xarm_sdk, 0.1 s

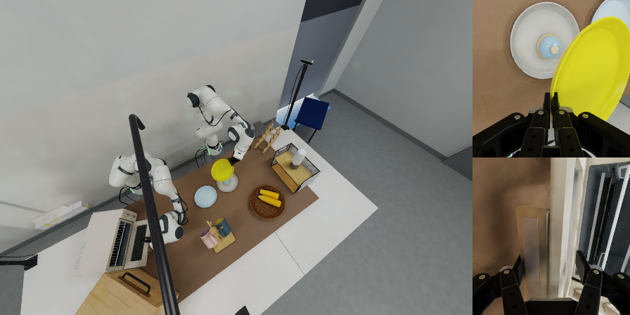R 533 -417 42, -38 -75 -55, -21 -51 84, 68. L 422 370 223, -9 -36 -93, -7 -93 37, 5. Camera 972 78 1283, -46 28 -84, 54 84 -2
right.set_servo_cartesian([532.8, -417.2, 41.7, 123.1, 2.0, -25.3])
right.set_gripper_position(662)
left.set_servo_cartesian([421.9, 370.2, 222.9, 158.5, 3.5, -5.5])
left.set_gripper_position(48)

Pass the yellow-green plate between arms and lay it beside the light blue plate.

right.set_servo_cartesian([535.7, -408.0, 28.6, 127.0, 0.6, -25.2])
right.set_gripper_position(664)
left.set_servo_cartesian([430.4, 330.8, 206.7, 155.0, 3.1, -6.3])
left.set_gripper_position(1)
